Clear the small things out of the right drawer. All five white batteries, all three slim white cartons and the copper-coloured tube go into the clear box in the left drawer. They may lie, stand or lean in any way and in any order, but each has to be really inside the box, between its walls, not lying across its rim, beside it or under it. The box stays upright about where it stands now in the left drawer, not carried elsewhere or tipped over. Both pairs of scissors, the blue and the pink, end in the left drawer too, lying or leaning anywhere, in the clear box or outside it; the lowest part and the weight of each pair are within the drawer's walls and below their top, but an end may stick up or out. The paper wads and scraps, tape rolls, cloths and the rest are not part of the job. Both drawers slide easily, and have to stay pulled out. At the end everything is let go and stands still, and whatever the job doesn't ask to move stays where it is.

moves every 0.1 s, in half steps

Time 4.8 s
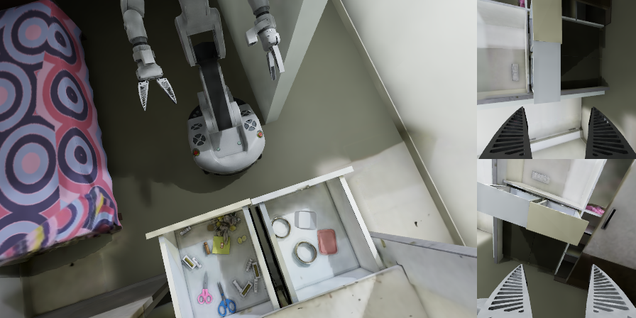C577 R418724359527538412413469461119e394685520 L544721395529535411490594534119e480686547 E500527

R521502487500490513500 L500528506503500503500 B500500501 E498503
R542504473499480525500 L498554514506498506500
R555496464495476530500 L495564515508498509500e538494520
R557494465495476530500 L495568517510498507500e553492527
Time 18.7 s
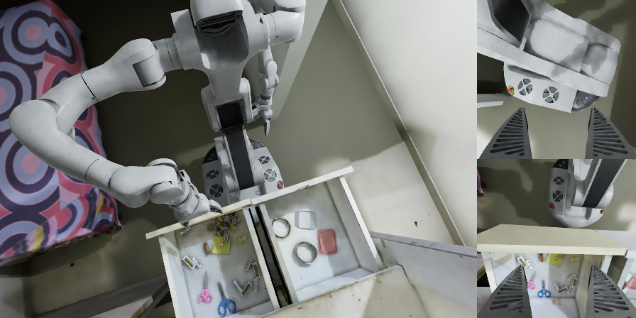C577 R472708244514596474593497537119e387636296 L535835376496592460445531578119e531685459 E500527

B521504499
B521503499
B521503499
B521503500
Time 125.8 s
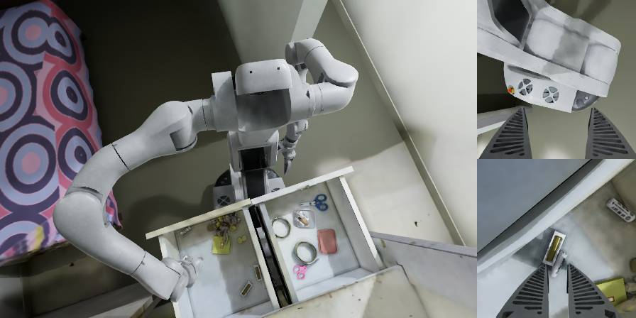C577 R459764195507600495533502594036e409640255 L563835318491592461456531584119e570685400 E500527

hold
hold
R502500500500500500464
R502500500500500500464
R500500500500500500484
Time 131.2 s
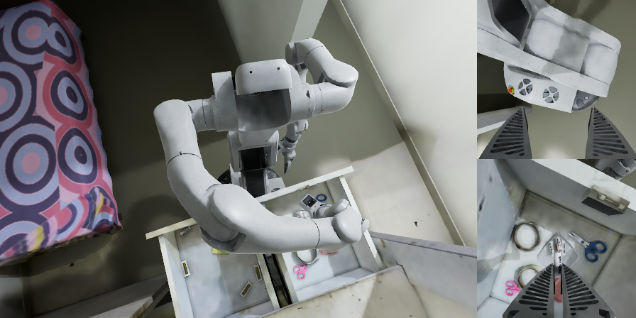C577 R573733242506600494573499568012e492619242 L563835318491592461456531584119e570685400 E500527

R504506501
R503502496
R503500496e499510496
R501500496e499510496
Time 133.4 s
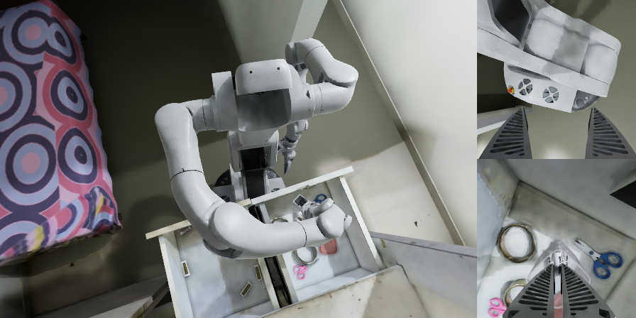C577 R572750243506600494571500570012e491636238 L563835318491592461456531584119e570685400 E500527

R500510502
R500512502
R500514502e496526497
R498510502e496522497
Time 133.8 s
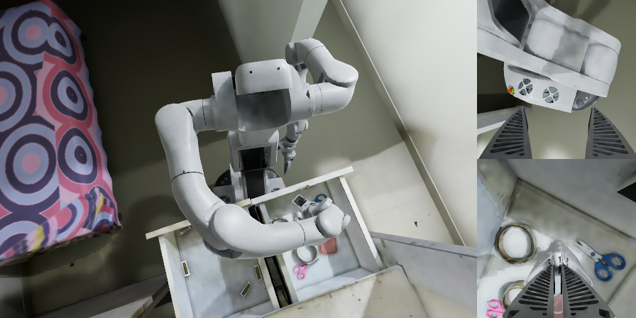C577 R572753243506600494571500571012e490639237 L563835318491592461456531584119e570685400 E500527

R499504504
hold
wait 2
R502498500500500500514
R502496500500500500507
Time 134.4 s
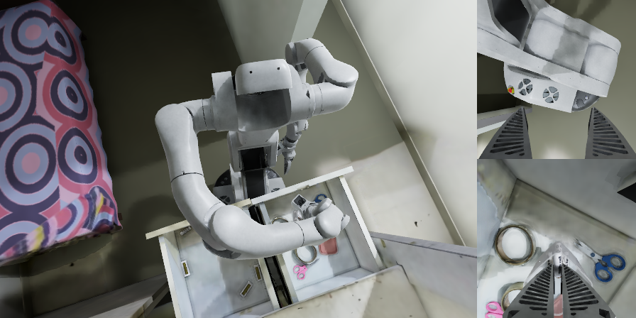C577 R572753243506600494571500570016e490639237 L563835318491592461456531584119e570685400 E500527

R505452495500500500505
R507408491
R484400483502502502500
R460414482504504503500
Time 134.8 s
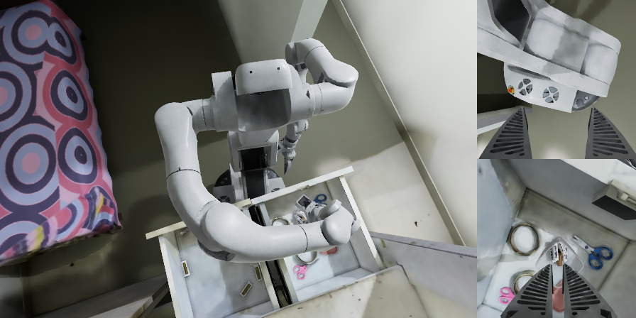C577 R570738242505600495572499570019e488632237 L563835318491592461456531584119e570685400 E500527

R450432484506504503500
R448446486506504503500
R443454487506504503500
R441458489506504503500e455446503
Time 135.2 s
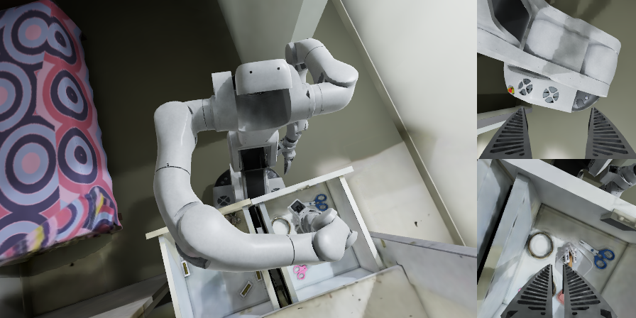C577 R560728239503600499574498567019e478624236 L563835318491592461456531584119e570685400 E500527

R437462488506504503500e455446505
R437462486503502505500
R435470488505504505500
R431476487505504505500
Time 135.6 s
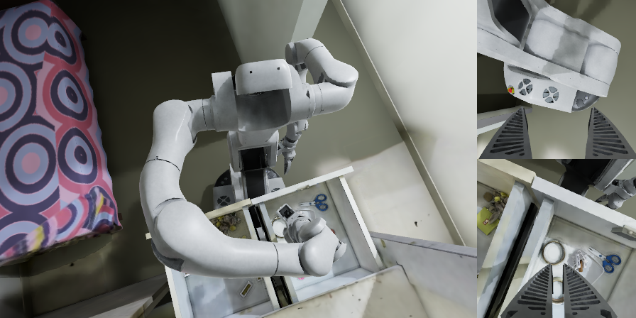C577 R547721236501600502576498566019e469617236 L563835318491592461456531584119e570685400 E500527

R429480487506504503500
R429484487506504503500e448472508
R429490487506504503500e452474511
R433488490506504503500
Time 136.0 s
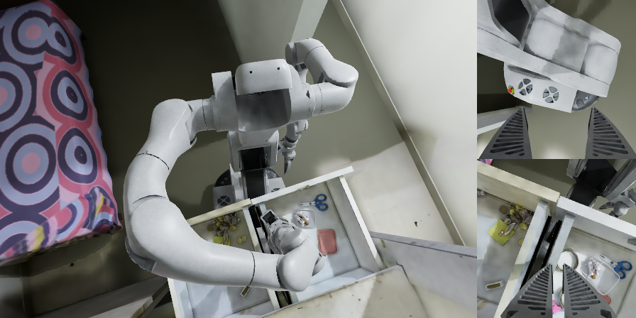C577 R534719234498600506577498563019e459613237 L563835318491592461456531584119e570685400 E500527

R431494487505504505500
R429498487505504505500
R429500489506504503500
R427502487506504503500
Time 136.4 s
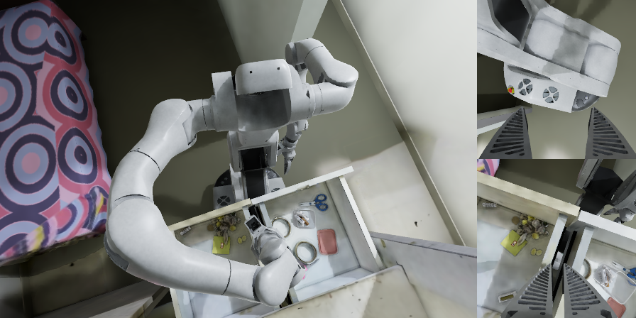C577 R520719231496599510579497561019e449613238 L563835318491592461456531584119e570685400 E500527

R427506489505504505500
R429508489503504505500e460498512
R429510491503502505500
R432508492506502503500
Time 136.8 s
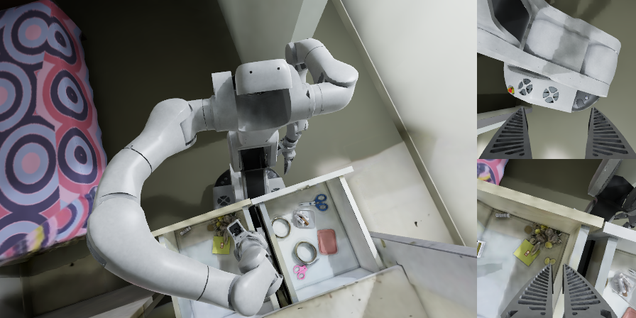C577 R506721229493599512581498559019e441614240 L563835318491592461456531584119e570685400 E500527

R432512494506504503500
R430516493506504503500
R430520497508504503500
R432520498507504505500
